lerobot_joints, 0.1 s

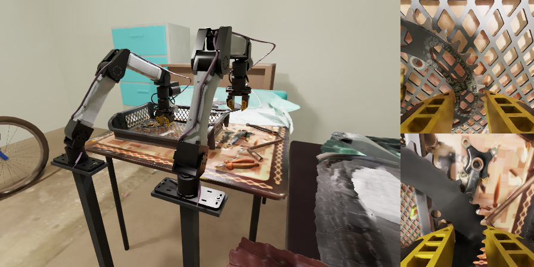R joints -5 116 112 -79 -1 -9, 411 -264 158, 13 0 -99, 7 -100 1, 33. L joints -15 129 105 -66 0 -15, 417 116 34, 0 -1 -100, -1 -100 1, 34. Camera -414 -449 373, 85 37 -37, 40 -92 -1
{"right_j1.pos": -4.8, "right_j2.pos": 115.6, "right_j3.pos": 111.8, "right_j4.pos": -78.8, "right_j5.pos": -0.8, "right_j6.pos": -9.1, "right_grip.pos": 34, "left_j1.pos": -15.4, "left_j2.pos": 128.9, "left_j3.pos": 104.7, "left_j4.pos": -65.7, "left_j5.pos": 0.3, "left_j6.pos": -14.9, "left_grip.pos": 36}

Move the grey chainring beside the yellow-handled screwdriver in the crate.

{"right_j1.pos": -4.8, "right_j2.pos": 115.6, "right_j3.pos": 111.8, "right_j4.pos": -78.8, "right_j5.pos": -0.8, "right_j6.pos": -9.1, "right_grip.pos": 0, "left_j1.pos": -15.5, "left_j2.pos": 129.3, "left_j3.pos": 103.8, "left_j4.pos": -64.3, "left_j5.pos": 0.3, "left_j6.pos": -16.0, "left_grip.pos": 0}
